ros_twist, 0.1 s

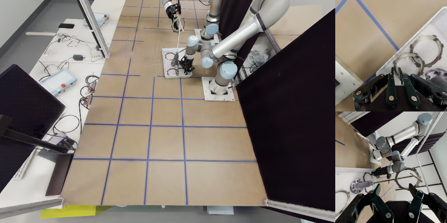R 366 -47 295, -34 92 -18, 18 25 95, 88. L 267 215 34, 0 0 -100, 78 -63 0, 18. Camera 454 1085 914, -2 -47 -88, -100 -1 3

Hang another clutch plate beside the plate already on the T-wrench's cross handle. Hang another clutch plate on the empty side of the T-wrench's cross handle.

right_twist: {linear: {x: 0.004, y: -0.017, z: -0.001}, angular: {x: 0.00, y: 0.00, z: 0.00}}
right_gripper: {position: 0.088}
left_twist: {linear: {x: 0.000, y: 0.000, z: 0.000}, angular: {x: 0.00, y: 0.00, z: 0.00}}
left_gripper: {position: 0.018}
